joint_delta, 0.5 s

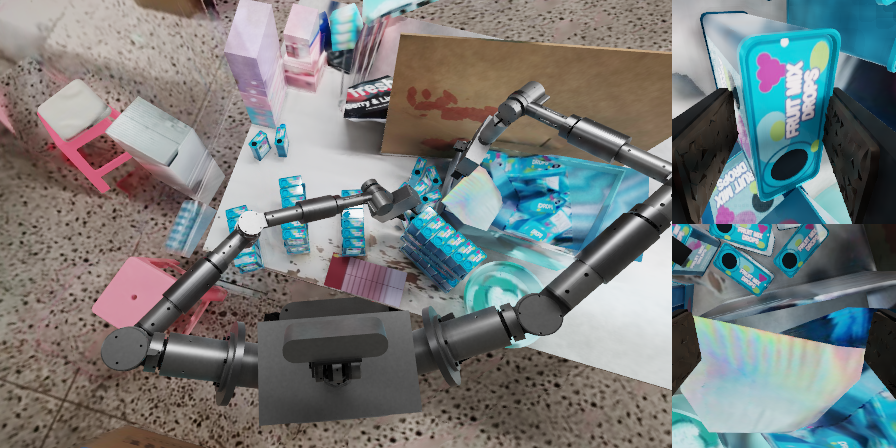R joints 2 23 -8 -95 112 66 -19, 479 -427 287, 3 5 -100, 80 -60 0, 78. L joints -1 120 -5 -32 -110 40 -78, 396 -285 94, -3 -53 -85, 24 -83 51, 39. Camera -4 -3 1340, 29 -2 -96, -8 -100 0

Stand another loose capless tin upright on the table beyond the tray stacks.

R501500501502499500498500 L506452517422521481459485
